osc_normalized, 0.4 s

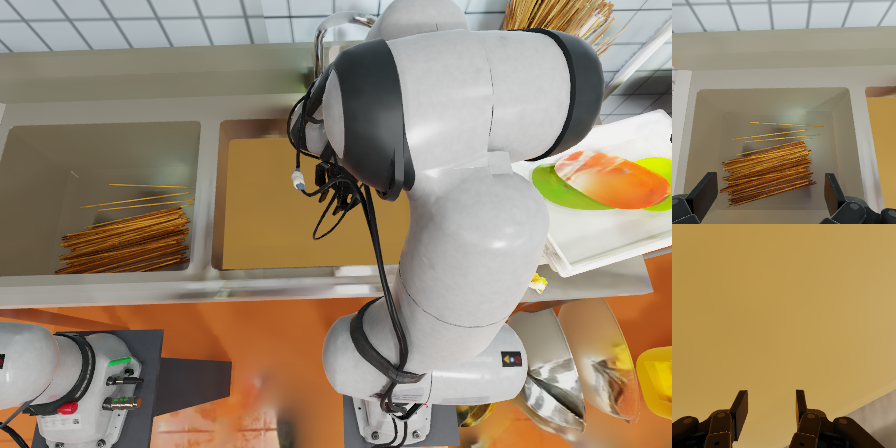R 371 -186 -18, -26 30 -92, -72 -69 -2, 44. L 345 362 389, 45 0 -89, -1 -100 -1, 90. Camera -11 -193 882, 35 -1 -94, -2 -100 0

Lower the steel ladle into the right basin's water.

[0.002, -0.002, 0.331, 0.002, -0.005, 0.000, 0.00, 0.000, 0.000, 0.000, 0.000, 0.000, 0.000, -1.00]
